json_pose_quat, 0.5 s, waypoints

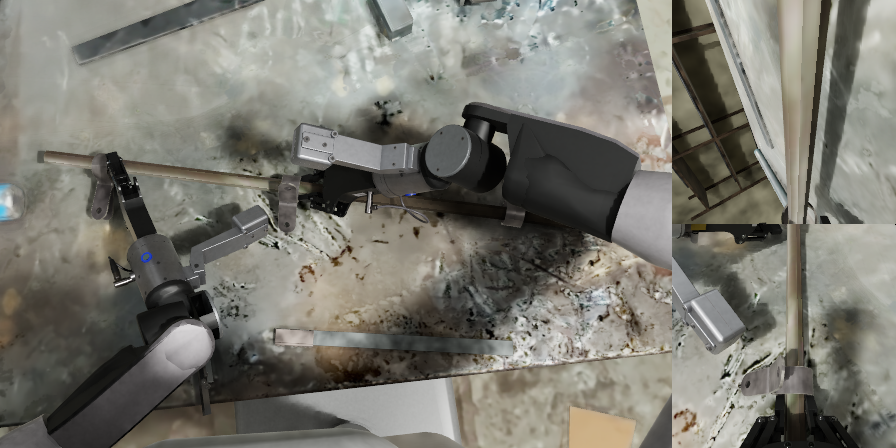R 406 3 35, 16 70 -69, 97 -23 0, 20. L 446 260 60, 85 39 -34, -43 17 -89, 51. Camera 139 -37 873, 24 1 -97, -10 -99 -4
{"right": {"position": [0.406, 0.003, 0.035], "rotation": [0.244, -0.721, -0.572, -0.306], "gripper": 0.020}, "left": {"position": [0.446, 0.260, 0.060], "rotation": [0.529, -0.605, 0.550, -0.225], "gripper": 0.051}}

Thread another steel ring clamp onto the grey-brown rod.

{"right": {"position": [0.407, 0.003, 0.016], "rotation": [0.227, -0.728, -0.580, -0.286], "gripper": 0.000}, "left": {"position": [0.411, 0.276, 0.137], "rotation": [0.522, -0.611, 0.550, -0.226]}}
